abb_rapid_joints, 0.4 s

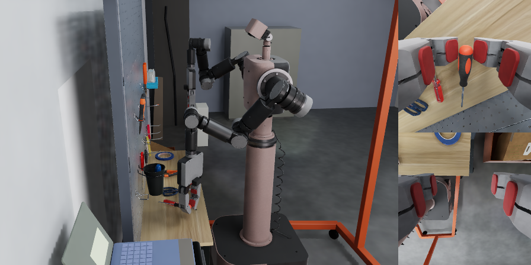R joints -34 73 -116 118 71 -147 -111, 341 -420 277, 1 0 -100, 0 -100 0, 105. L joints -123 -111 92 -85 18 116 -148, 416 390 62, 3 -1 -100, 62 79 1, 20. Camera 524 1838 958, -10 -93 -34, -99 10 0
T_ROB_R: MoveAbsJ [-34.3,72.7,-116.3,117.6,71.0,-146.7,-111.3], vmax, fine, tool0;
T_ROB_R: g_MoveTo 105.1;
T_ROB_L: MoveAbsJ [-122.6,-110.9,91.7,-84.7,18.3,116.3,-148.1], vmax, fine, tool0;
T_ROB_L: g_MoveTo 20.1;

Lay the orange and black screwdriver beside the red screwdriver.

T_ROB_R: g_MoveTo 106.0;
T_ROB_L: MoveAbsJ [-118.6,-110.4,89.5,-82.1,17.5,108.5,-150.4], vmax, fine, tool0;
T_ROB_L: g_MoveTo 19.8;
